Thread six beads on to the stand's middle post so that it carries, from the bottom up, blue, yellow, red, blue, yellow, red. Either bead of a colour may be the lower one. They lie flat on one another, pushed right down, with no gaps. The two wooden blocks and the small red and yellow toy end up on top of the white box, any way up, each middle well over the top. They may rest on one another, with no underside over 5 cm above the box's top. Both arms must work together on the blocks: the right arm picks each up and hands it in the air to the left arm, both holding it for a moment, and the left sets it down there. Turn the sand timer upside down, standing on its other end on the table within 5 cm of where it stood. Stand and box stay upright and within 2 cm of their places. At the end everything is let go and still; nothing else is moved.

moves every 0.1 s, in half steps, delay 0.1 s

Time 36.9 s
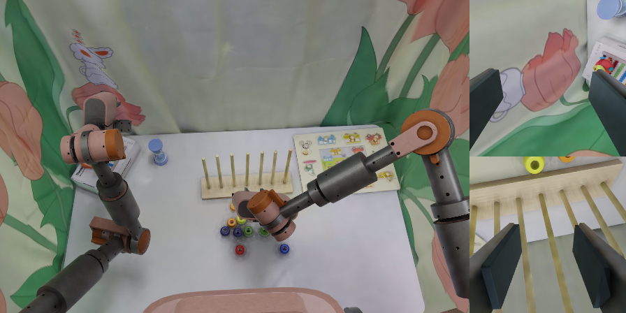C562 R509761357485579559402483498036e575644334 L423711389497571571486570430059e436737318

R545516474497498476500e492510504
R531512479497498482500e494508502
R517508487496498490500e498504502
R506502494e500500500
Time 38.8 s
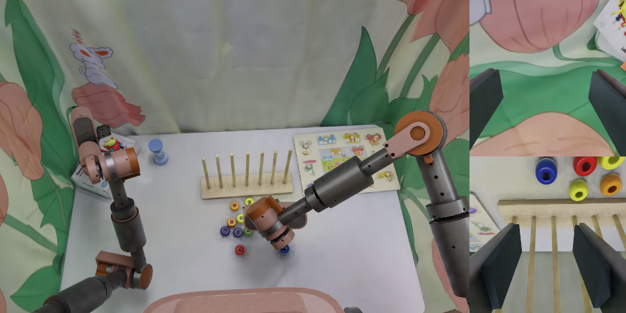C562 R517765351497582556400500495036e573646335 L395725392458554573507582443059e436757299

L427524469519474531500e496558406
L441516465518482535500e496554400
L460508464518488539500e497548394
L480502463516496541500e495542390
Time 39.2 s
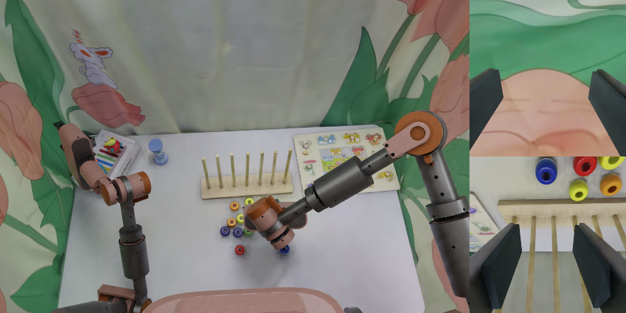C562 R517765351497582556400500495036e573646335 L381727386436530571496590457059e435768280

L503498468514504541500e495534388
L525498473512510541500e497526390
L545504478508516540500e497518390
L561512483504522536500e497512394
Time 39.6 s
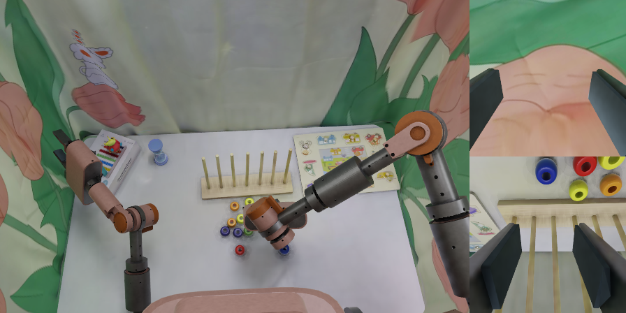C562 R517765351497582556400500495036e573646335 L384726380434502575468590469059e434774259

L575520485501526532500e496504400
L583526486499528528500e498500406
L585532486497528524500e498496414
L581536486495526522500e497492426
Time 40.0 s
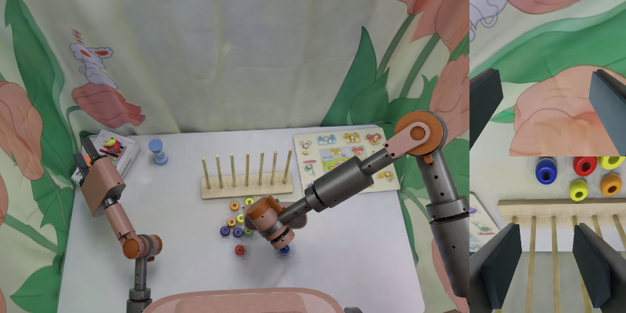C562 R517765351497582556400500495036e573646335 L402730376453487587442579481059e433775238

L573536487493524518500e497492436
L561534489493520512500e498492450
L546526490496516508500e500492464
L526516493498508506500e499496478
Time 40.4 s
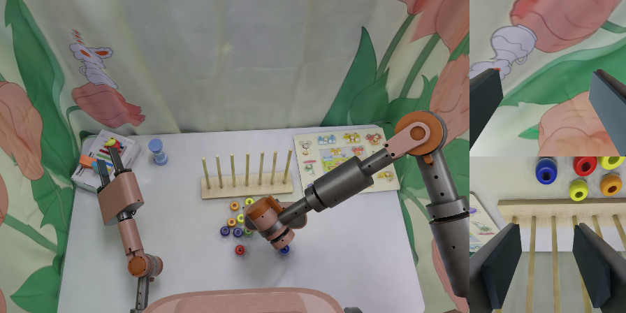C562 R517765351497582556400500495036e573646335 L415736374468486594433573488059e433774227

L510508496e498498490
L502504498
hold
hold
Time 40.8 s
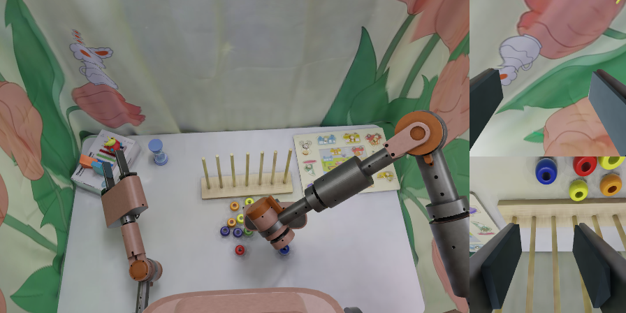C562 R517765351497582556400500495036e573646335 L416737374469486594432572488059e433773225

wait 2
L502498500500500502500e508498498
L506494502500502506500e508498500
L510488502499502514500e504500502
L516482503499500522500e500500504
L524478505499500528500e502500504
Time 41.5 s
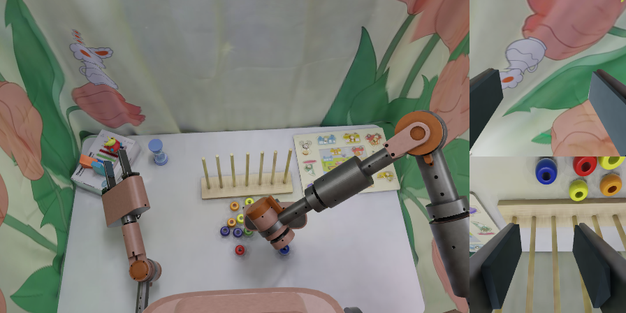C562 R517765351497582556400500495036e573646335 L418736374471485594426567488059e433773225

L530476505498502536500e502500506
L536474506498502542500e502500506
L542472508498502546500e502502508
L548474508498500552500e502502508
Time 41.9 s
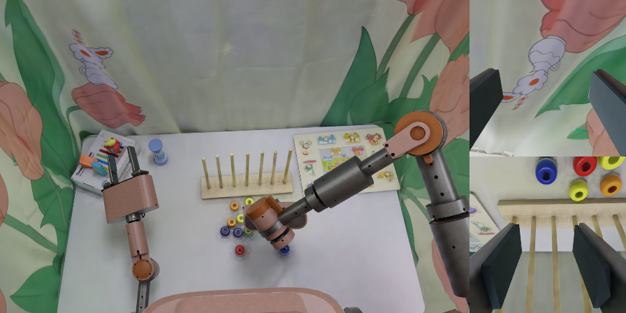C562 R517765351497582556400500495036e573646335 L424731375477478595411544488059e433773226

L554476508497500558500e502502508
L558480509497500562500e502502510
L562484511495500564500e502502510
L564492511495498570500e504502510
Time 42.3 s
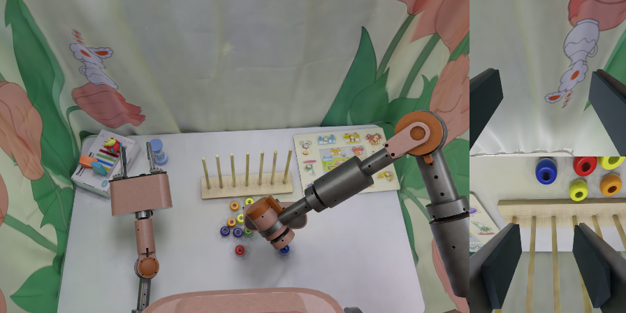C562 R517765351497582556400500495036e573646335 L435726377487473595401501487059e433774228

L565498513497498570500e504502510
L565508513495496576500e501502512
L561516515495494578500e501502512
L559524515495496576500e501502512
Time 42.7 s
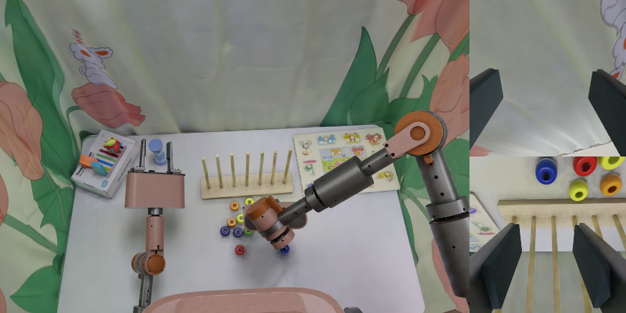C562 R517765351497582556400500495036e573646335 L448727379500473596415449486059e434774230

L553532516494494580500e501502512
L545538516494492580500e503500512
L537544518492492580500e503500512
L529548519492490582500e503500512
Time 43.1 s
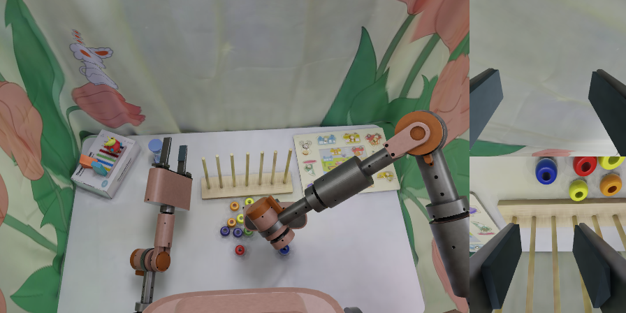C562 R517765351497582556400500495036e573646335 L459735382510480597459410486059e434774232

L517550519492488582500e501502512
L507550518492488580500e501502512
L497548518492488580500e501500512
L487548517493488576500e501500512
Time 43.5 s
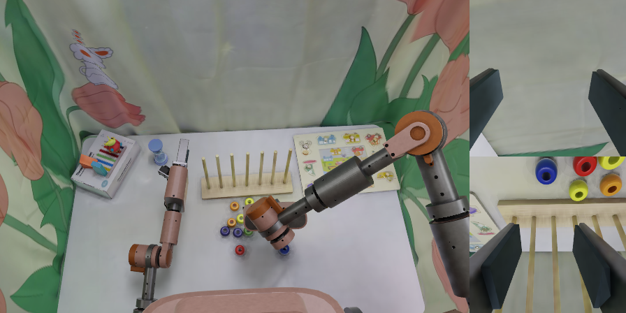C562 R517765351497582556400500495036e573646335 L461745386510492599518402490059e434775235

L479546517493486574500e502500510
L471542515493486570500e502500510
L465534512491486568500e502500510
L459530512491486564500e502500510
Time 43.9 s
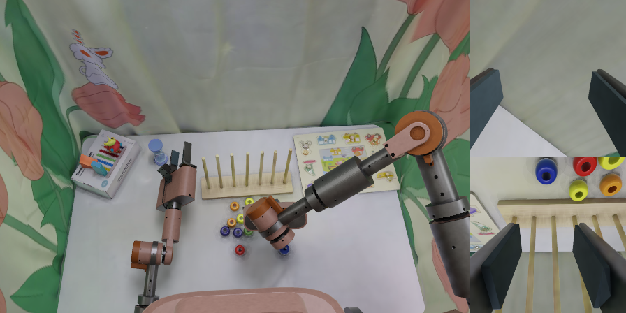C562 R517765351497582556400500495036e573646335 L456754389503501600567426499059e434775237

L458522510493486562500e502500510
L456518508494486556500e502500510
L456514506494486552500e502500508
L458508504494486546500e502500508
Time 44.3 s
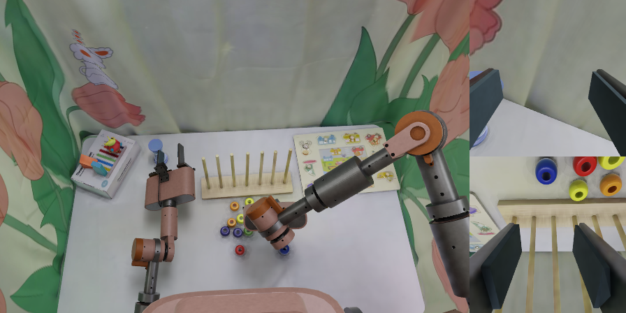C562 R517765351497582556400500495036e573646335 L447758391492505600592461509059e434775239

L462504502494486540500e502500508
L466502502494488536500e502500508
L470500503495490530500e502500506
L476498501497492522500e502500504
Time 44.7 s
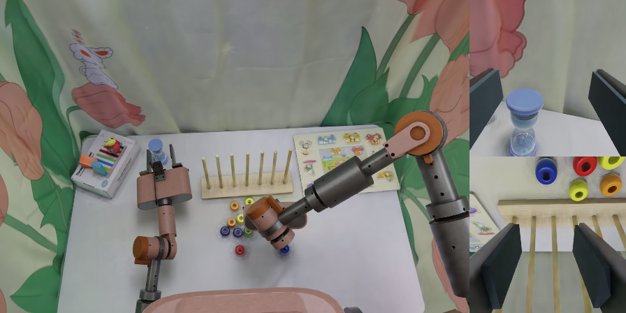C562 R517765351497582556400500495036e573646335 L440759391482505598598489519059e434775240

L482498499497494516500e502500502
L490500500498496510500e502500500
L494500500e502500500
hold
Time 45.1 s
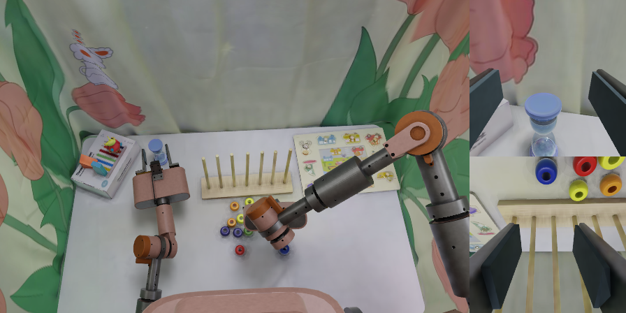C562 R517765351497582556400500495036e573646335 L437758391478504597598500522059e435775241

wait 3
L498522504
L496546506
L494580510e468510503
L493602512e451516512
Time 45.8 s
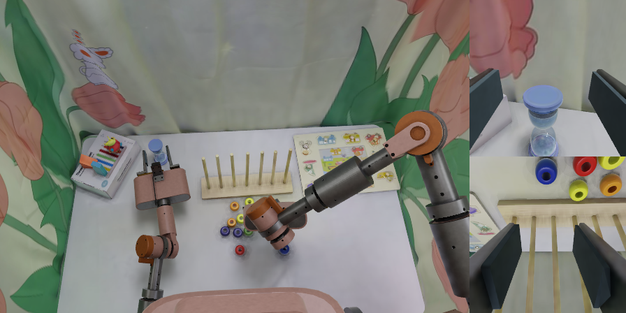C562 R517765351497582556400500495036e573646335 L436767392478504597597497523059e434775241

L493590520498502506500
L493572524
L491550530e444514546
L491536534e435512555
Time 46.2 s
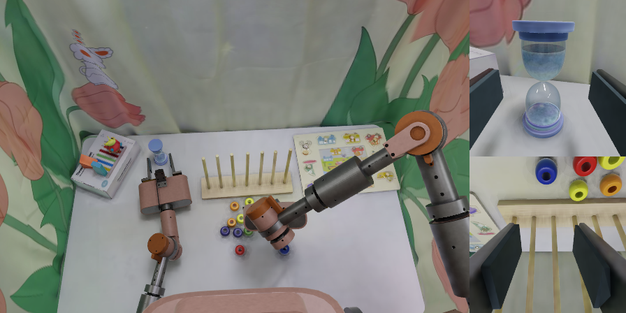C562 R517765351497582556400500495036e573646335 L434783397478505597597499522059e426777246

L492520538
L494514536
L497506520e479500529
L498502506e479502515
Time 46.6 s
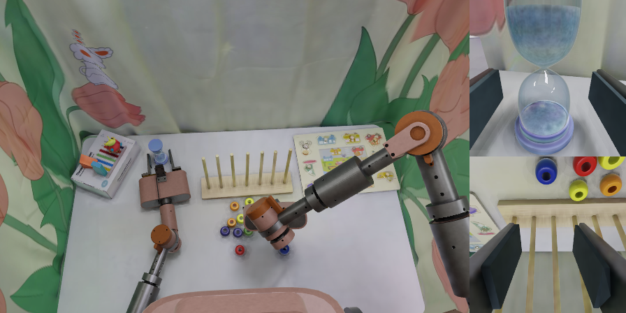C562 R517765351497582556400500495036e573646335 L433786402478505597598499522059e420779253

hold
hold
hold
L500500500500500500464
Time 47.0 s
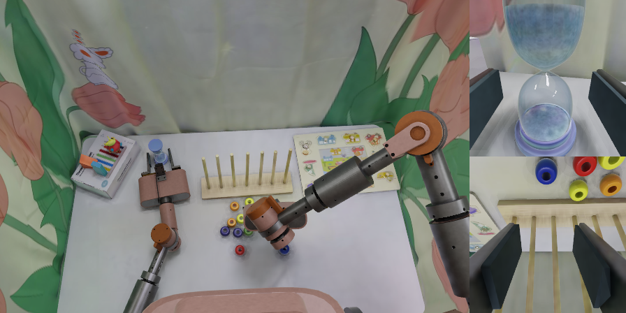C562 R517765351497582556400500495036e573646335 L433786403478505597598500522059e418779255

L500500500500500500464
L500500500500500500483
L500500500500500500492
L500500500500500500492
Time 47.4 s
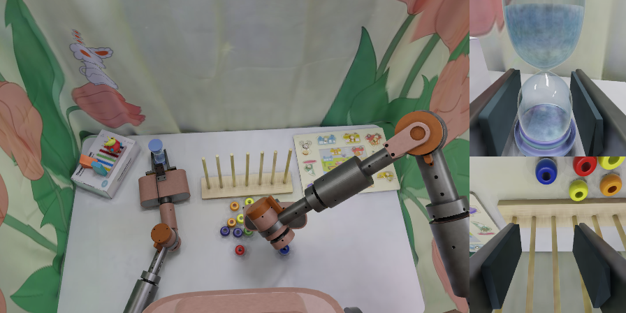C562 R517765351497582556400500495036e573646335 L433786403478505597598500522032e417779255

L500500500500500500492
L500494500
L500488500
L500468500e480502509
L500448500e473502515
L500436502507500478490
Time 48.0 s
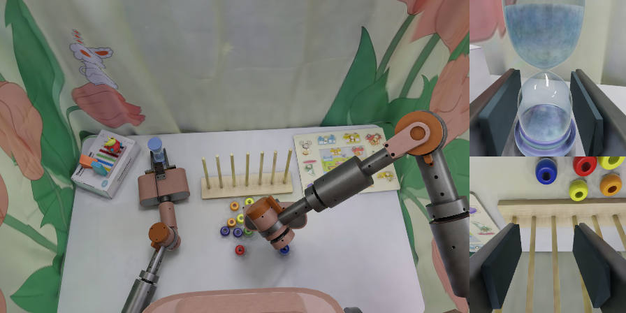C562 R517765351497582556400500495036e573646335 L433782403478505597598500522032e416779255

L500436502512498456490
L500452500517496431490
L500468500522496409490e510498498
L498484500525496399490e508500498
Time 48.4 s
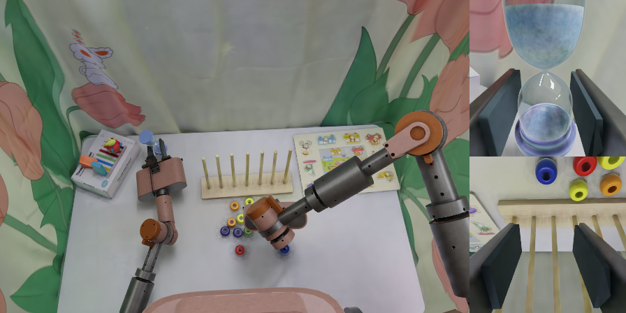C562 R517765351497582556400500495036e573646335 L434771403478504597584450521032e419779255

L498492500525496397490
L500496500525496395490
L500500498525496393490e520498491
L498500498525496395490e506498496
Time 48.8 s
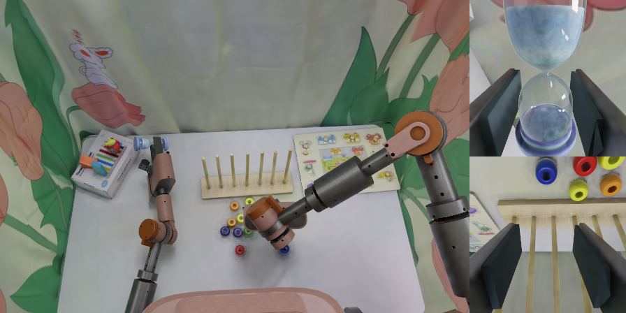C562 R517765351497582556400500495036e573646335 L434770403478503598529405510032e423778253

L500500500525498397490
L500500500525498395490
L498502500525498395490e518496493
L498500500525498395490e502500498
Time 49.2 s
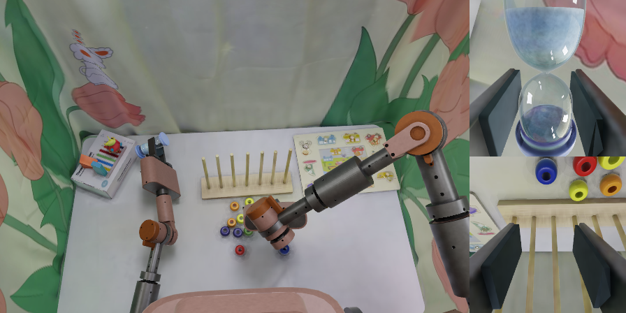C562 R517765351497582556400500495036e573646335 L435770403478502598449414491032e428777252

L500500500525498399490
L500500500522500409490
L500500498520500417490e494502500
L498504498515500439490e472508507
